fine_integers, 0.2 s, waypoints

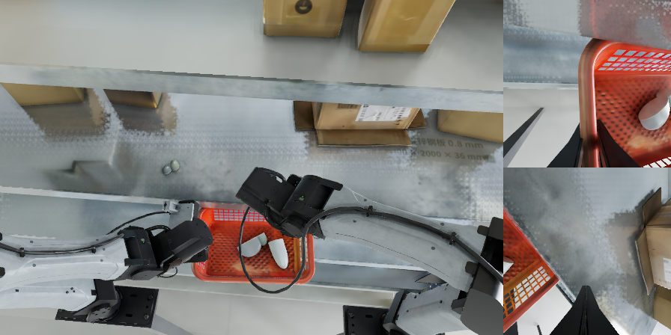R 229 -83 66, 61 -11 -79, 72 -36 60, 0. L 157 130 -64, 49 -24 -84, 4 -95 30, 12. Camera -93 -14 739, 50 4 -87, 8 -100 0
22925,-8295,6597,21808,14379,6527,0,15728,12978,-6355,27657,1715,7169,1191

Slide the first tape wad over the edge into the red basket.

23675,-5223,6597,24182,13669,6326,0,15681,15985,-6755,27803,892,6842,0
